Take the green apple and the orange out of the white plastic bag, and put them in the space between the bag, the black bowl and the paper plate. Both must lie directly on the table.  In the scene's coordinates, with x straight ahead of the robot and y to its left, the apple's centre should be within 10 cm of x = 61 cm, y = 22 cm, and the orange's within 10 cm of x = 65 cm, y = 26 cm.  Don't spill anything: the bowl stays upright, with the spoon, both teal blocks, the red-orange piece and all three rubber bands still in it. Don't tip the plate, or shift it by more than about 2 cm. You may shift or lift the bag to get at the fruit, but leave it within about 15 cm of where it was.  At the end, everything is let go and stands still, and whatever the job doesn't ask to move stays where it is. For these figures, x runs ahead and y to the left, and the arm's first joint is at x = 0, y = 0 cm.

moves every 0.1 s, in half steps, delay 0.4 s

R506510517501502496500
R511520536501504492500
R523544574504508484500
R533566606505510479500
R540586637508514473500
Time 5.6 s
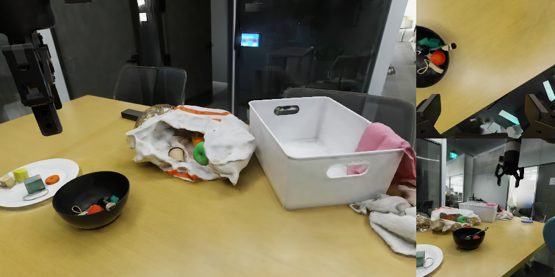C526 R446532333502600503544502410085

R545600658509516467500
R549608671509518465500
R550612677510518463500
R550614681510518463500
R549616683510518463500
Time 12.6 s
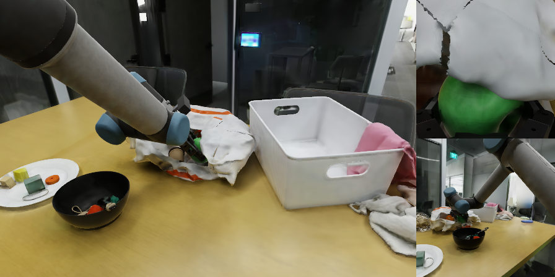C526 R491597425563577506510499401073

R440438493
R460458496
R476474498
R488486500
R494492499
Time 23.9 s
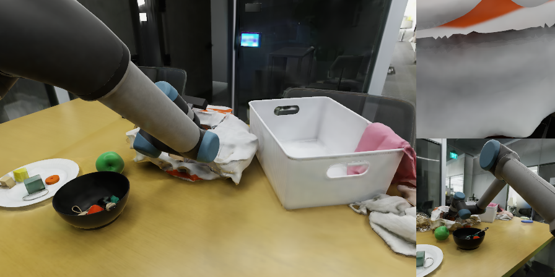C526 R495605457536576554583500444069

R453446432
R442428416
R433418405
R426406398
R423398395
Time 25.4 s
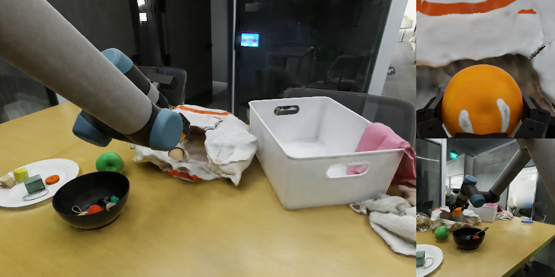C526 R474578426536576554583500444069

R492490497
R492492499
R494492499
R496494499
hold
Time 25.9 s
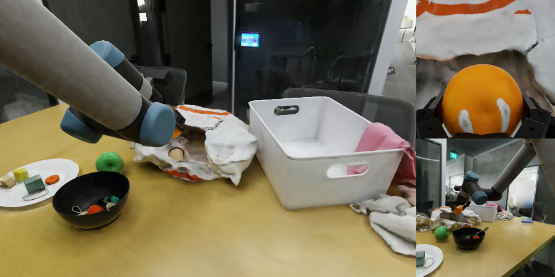C526 R473576424536576554583500444069

hold
hold
hold
hold
R483502506500506500490
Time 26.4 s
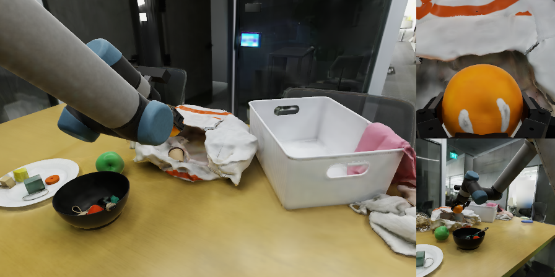C526 R472574424537576554583500444069

R464504511500510500490
R422504523498522502490
R388504534498530502490
R354506545497540504490
R331506552497546504490
R314508555497550504490
R306508556498552502490
R301508557496554501490
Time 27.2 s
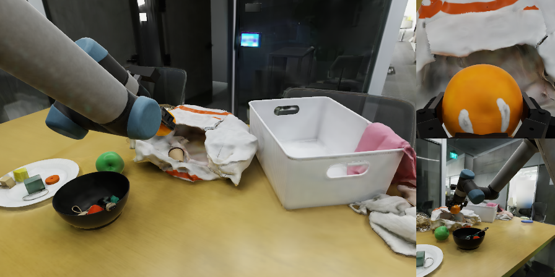C526 R462574426541576550577500436069

R301508557496554501490
R316526553498550502490
R331544548498544502490
R371584535498534502490
R407618527498524500490
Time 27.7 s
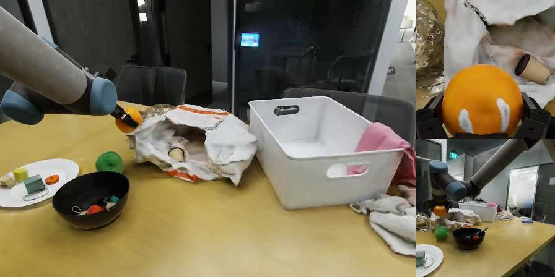C526 R434575434551578536557500418069

R443636516498514500490
R468644509500508500490
R485626506
R493604503
R498584502
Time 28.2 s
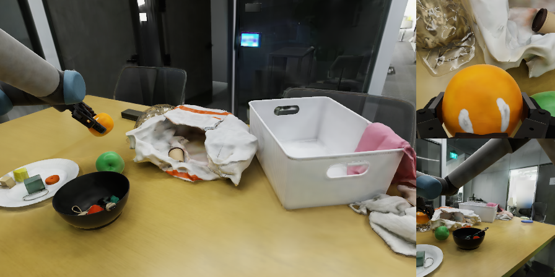C526 R413585440556579525540500409069

R498568500
R498548500
R500534500
R500524498498500500516
R500516498498500500516
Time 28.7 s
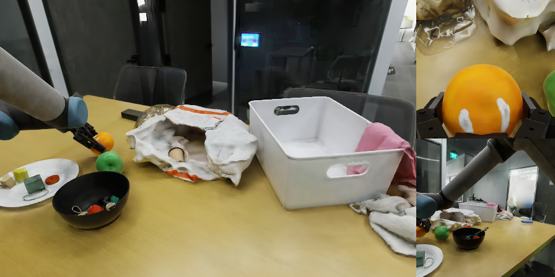C526 R411600441557579524539501408069

R500514498498500500516
R500512498498500500516
R500510498498500500515
R500508500
hold
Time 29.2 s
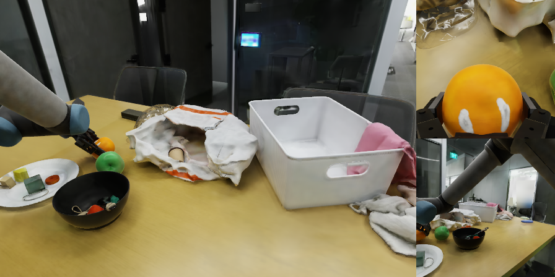C526 R411603441557579524539500408077

hold
hold
R500496502
R500496502
R500496502
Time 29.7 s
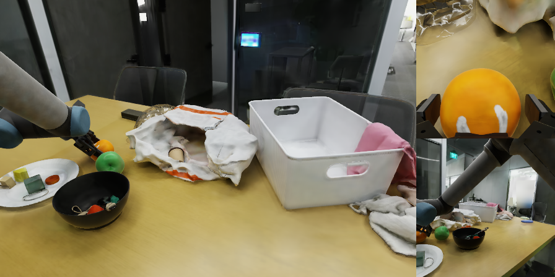C526 R411605441557579523539499408085

R500496500
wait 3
R488482496
R479468491
R462438484
R447412478
R449382476
R453360479
R464358483
R473362488
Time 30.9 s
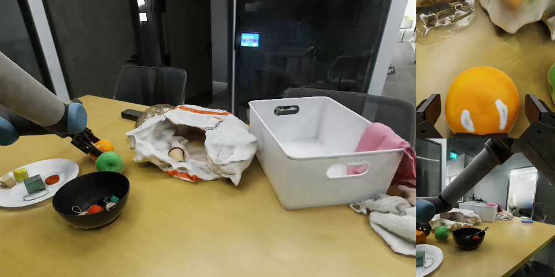C526 R408600440557579523539499408085

R483384491
R489406494
R492436497
R496458499
R498474500
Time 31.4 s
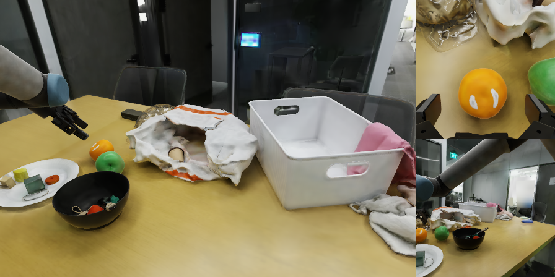C526 R402581437557579523539499408085

R498484500
R500490500
R500492502
R500494502
R500496502
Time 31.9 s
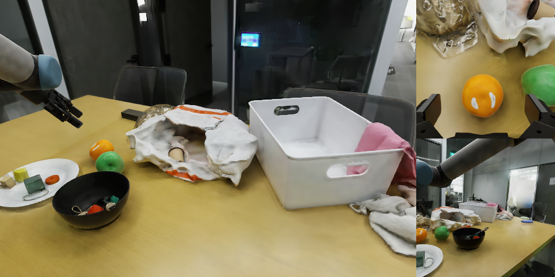C526 R401574437557579523539499408085

hold
hold
hold
hold
hold
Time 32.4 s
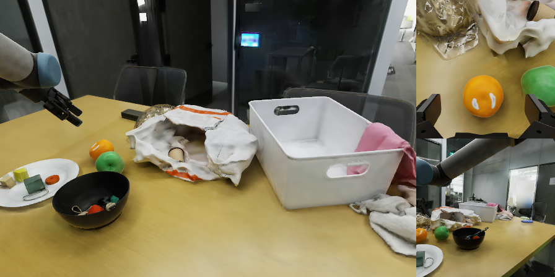C526 R401573437557579523539499408085

hold
hold
hold
hold
hold
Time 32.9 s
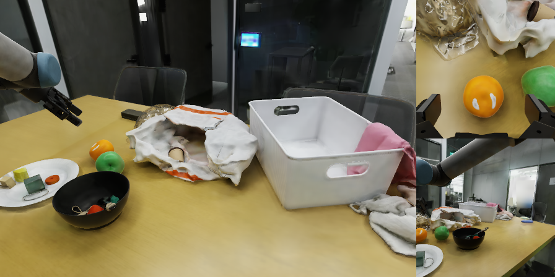C526 R401573437557579523539500408085

hold
hold
hold
hold
hold
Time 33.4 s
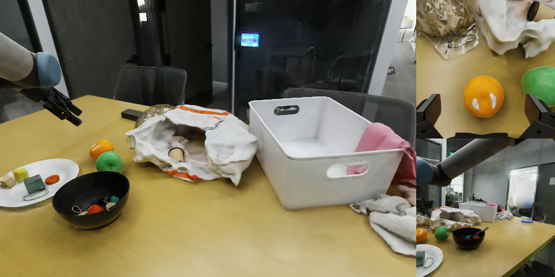C526 R401573437557579523539500408085

done
